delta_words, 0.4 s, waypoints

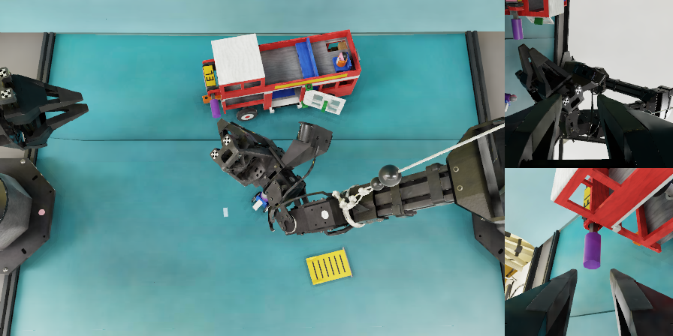R -46 703 287, -52 23 82, 57 81 14, 23. L -256 578 275, 92 17 34, 16 -99 6, 26. Camera 809, -1 96 29, 100 1 0

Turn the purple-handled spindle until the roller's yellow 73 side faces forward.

R left 14 down 2 away 23 tipnear 2 cw 1 close 1 L right 0 close 1
